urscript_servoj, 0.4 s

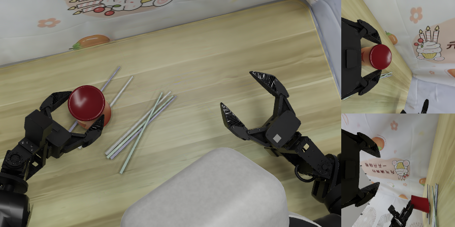R joints 22 -60 41 -103 164 58 29, 325 -192 234, 87 45 21, -46 89 0, 92. L joints 4 47 -19 -112 26 22 -28, 431 125 101, 49 -72 -50, -83 -56 0, 92. Camera 141 19 1123, 19 -7 -98, -34 -94 0
servoj([0.3904, -1.0415, 0.7131, -1.7961, 2.8645, 1.0065, 0.5001]) # right
rq_move(2) # right
servoj([0.0768, 0.8153, -0.3256, -1.9564, 0.4538, 0.3862, -0.4929]) # left
rq_move(2) # left

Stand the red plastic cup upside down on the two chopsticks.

rq_move(0) # right
servoj([0.3562, 1.0055, -0.0508, -2.1288, 0.6117, 0.3466, -0.4874]) # left
rq_move(0) # left
